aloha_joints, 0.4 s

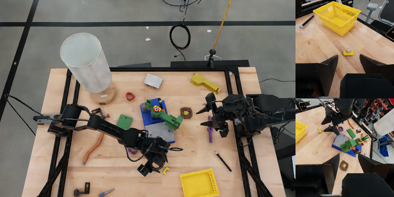R joints 1 44 40 -36 1 -39, 4 -199 213, 1 75 -66, 77 41 49, 45. L joints -12 125 74 1 18 21, -174 -39 41, -45 -54 -71, -76 64 -1, 52. Camera -271 15 1049, 40 1 -92, 1 -100 -1
[-0.213, 2.175, 1.298, 0.022, 0.317, 0.368, 0.66, 0.022, 0.776, 0.696, -0.627, 0.015, -0.682, 0.57]

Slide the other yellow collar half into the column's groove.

[-0.236, 2.251, 1.356, 0.047, 0.301, 0.352, 0.66, 0.022, 0.776, 0.696, -0.627, 0.015, -0.682, 0.56]
